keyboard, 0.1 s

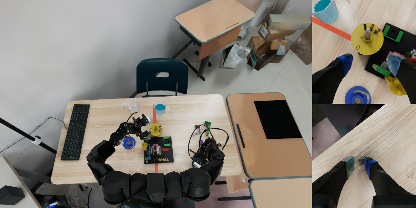R 224 1222 244, -37 78 -51, -81 0 59, 15. L -67 1086 449, 57 76 31, 47 0 -88, 55. Camera 1242, -1 87 50, 100 2 0

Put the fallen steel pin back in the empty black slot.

R> x1
